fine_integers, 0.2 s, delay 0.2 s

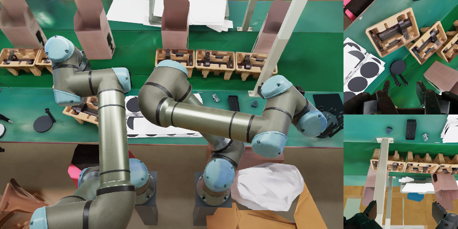R 282 -367 430, 85 2 -53, -2 100 0, 87. L 342 348 410, 46 4 -89, 63 69 36, 46. Camera -337 -1 1218, 52 2 -85, 2 -100 -1
28232,-36663,43026,-243,21274,80,8696,34165,34849,41033,10503,24926,3112,4585

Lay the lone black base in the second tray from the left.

29833,-48804,43020,-235,21257,123,8760,31925,43317,36001,18104,20972,5288,4558
